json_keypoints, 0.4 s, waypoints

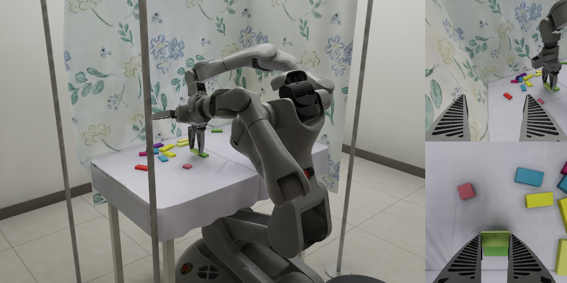R 515 6 45, 0 0 -100, 100 -1 0, 57. L 266 317 309, 93 -4 -37, -15 -95 -26, 119. Camera -963 1163 765, 72 -61 -34, -65 -76 0
{"right": {"points": [515.4, 5.6, 164.9, 477.0, 6.2, 44.9, 554.0, 5.6, 44.9]}, "left": {"points": [155.0, 322.3, 354.0, 255.8, 250.5, 291.4, 276.6, 383.3, 327.0]}}

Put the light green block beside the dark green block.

{"right": {"points": [514.8, 6.5, 158.2, 484.7, 7.1, 38.2, 544.5, 6.8, 38.1]}}
